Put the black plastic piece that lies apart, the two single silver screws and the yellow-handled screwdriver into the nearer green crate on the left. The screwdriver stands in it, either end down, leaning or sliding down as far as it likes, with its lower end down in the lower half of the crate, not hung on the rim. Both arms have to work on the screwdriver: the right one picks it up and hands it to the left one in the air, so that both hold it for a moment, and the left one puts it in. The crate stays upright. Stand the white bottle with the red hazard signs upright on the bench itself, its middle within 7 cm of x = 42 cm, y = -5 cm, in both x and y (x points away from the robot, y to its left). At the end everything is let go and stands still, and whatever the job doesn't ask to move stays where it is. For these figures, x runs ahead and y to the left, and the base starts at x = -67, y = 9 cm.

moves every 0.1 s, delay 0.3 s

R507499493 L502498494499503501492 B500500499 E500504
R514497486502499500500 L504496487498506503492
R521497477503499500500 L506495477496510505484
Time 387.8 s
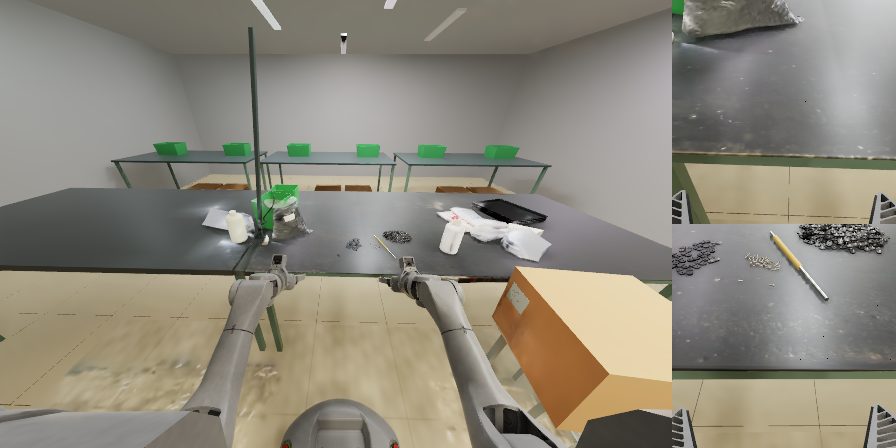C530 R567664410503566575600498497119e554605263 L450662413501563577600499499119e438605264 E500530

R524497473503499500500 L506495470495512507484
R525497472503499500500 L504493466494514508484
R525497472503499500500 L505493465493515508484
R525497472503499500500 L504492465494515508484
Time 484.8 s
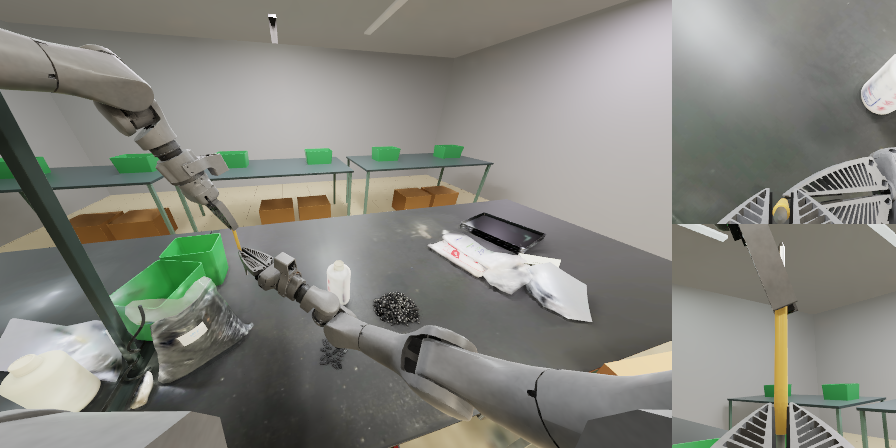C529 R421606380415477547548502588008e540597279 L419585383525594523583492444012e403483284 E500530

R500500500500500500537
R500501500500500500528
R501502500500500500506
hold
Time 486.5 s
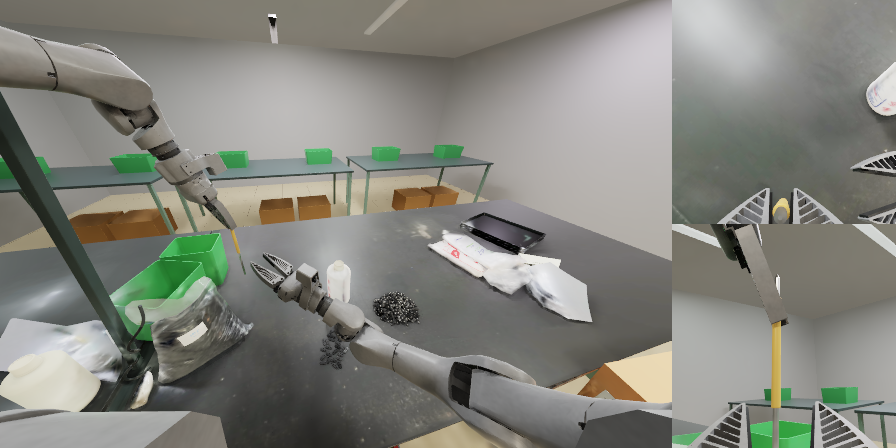C529 R441610369415476547548502588043e562606270 L415585384521595524586493450012e405481285 E500530

R503503498 L465490506498483506490
R501502498 L464489504498482506490
R501502498 L465489502498482507490e524494515
R501503499 L465489499498482507490e526494516
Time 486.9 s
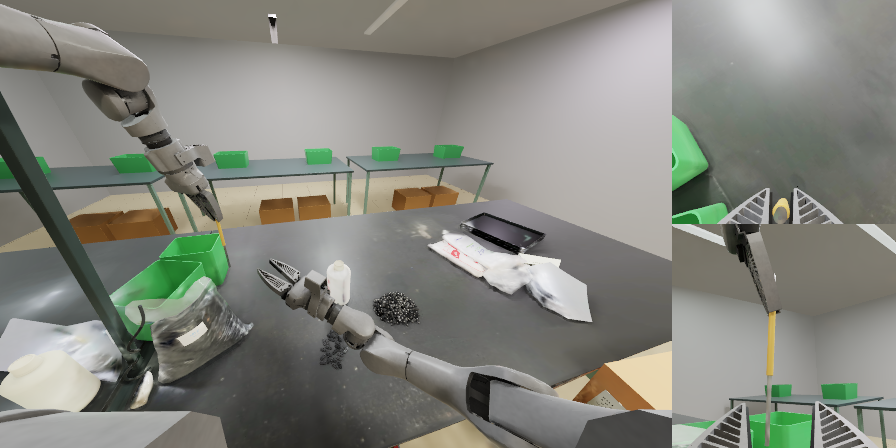C529 R444612367415477547548502588043e567607268 L401579387508596527596500471012e410479288 E500530

R501503499 L465482502499482508490
R501502499 L466485499499481507490
L466492495498481507490
L468501496498484507490
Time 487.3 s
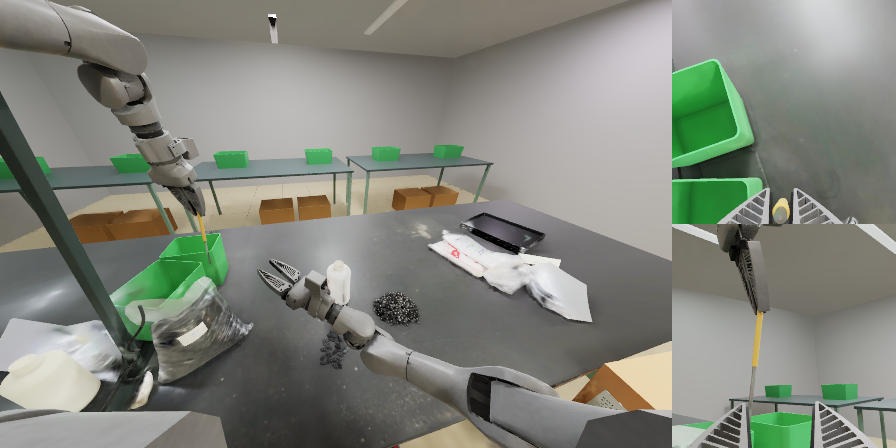C529 R444612367415477547548502588043e567607267 L387573388493596526600508496012e418479295 E500530

L473511498499487507490
L479527495499491505490e490512504
L482533495499494503490
L488538495499497500490
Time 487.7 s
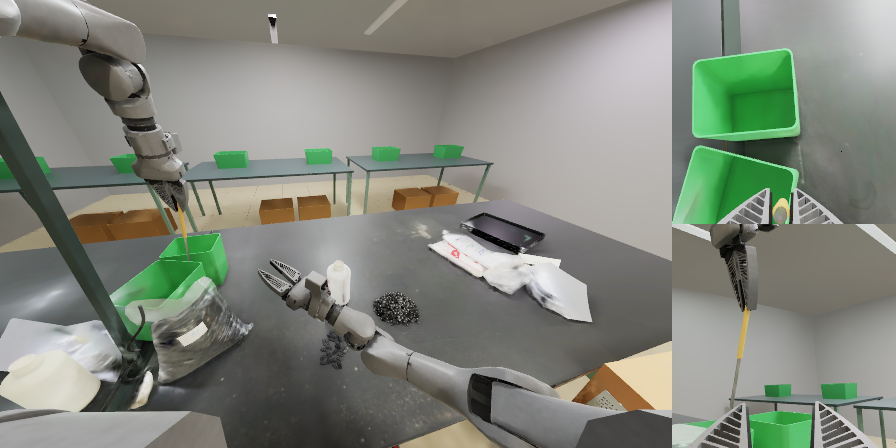C529 R445612367415477547548503588043e567607267 L375574386480596521597516520012e425481301 E500530

L490539496
L493540496e476511494
L494540495e475513494
L491543492
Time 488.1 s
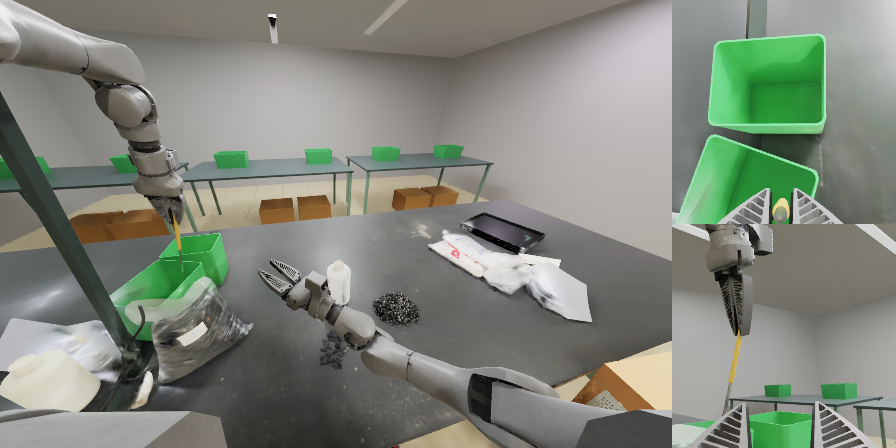C529 R445612367415477547548502588043e567607267 L370586385477595519595518525012e420485301 E500530

L492541494
L493540496
L492540495
L492540494e485519500
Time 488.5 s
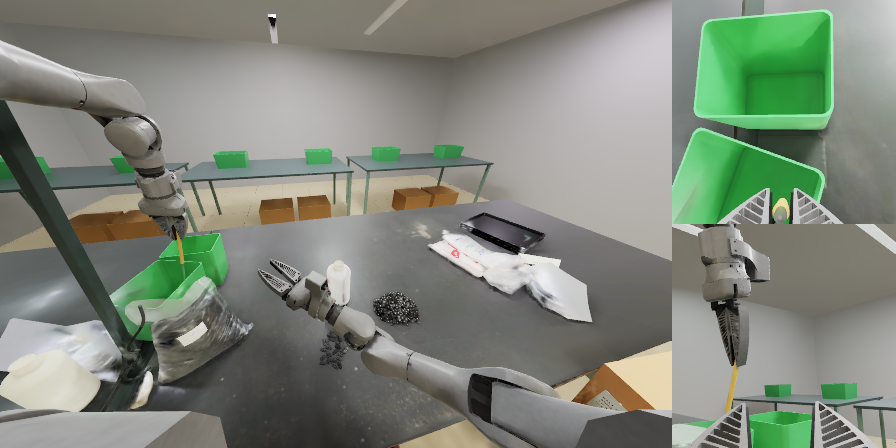C529 R445612367415477547548502588043e567607267 L368601384478596519595517525012e413490300 E500530

L493538494e486519500
L494529493
L496523495
L498521498
